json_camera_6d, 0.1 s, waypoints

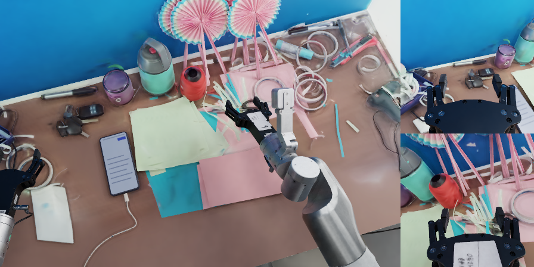R 106 -71 1006, -38 -66 64, 91 -15 38, 70. L -376 48 846, 0 -81 58, 100 0 0, 70. Camera 1035, 0 -35 -94
{"right": {"position": [0.106, -0.071, 1.006], "rotation": [0.159, -0.733, -0.661, 0.911, -0.150, 0.384], "gripper": 0.070}, "left": {"position": [-0.376, 0.048, 0.846], "rotation": [0.000, -0.580, -0.815, 1.000, 0.001, -0.001], "gripper": 0.070}}

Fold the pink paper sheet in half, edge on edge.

{"right": {"position": [0.043, -0.006, 1.018], "rotation": [0.114, -0.826, -0.553, 0.928, -0.109, 0.355], "gripper": 0.070}, "left": {"position": [-0.376, 0.048, 0.846], "rotation": [0.000, -0.580, -0.815, 1.000, 0.001, -0.001], "gripper": 0.070}}
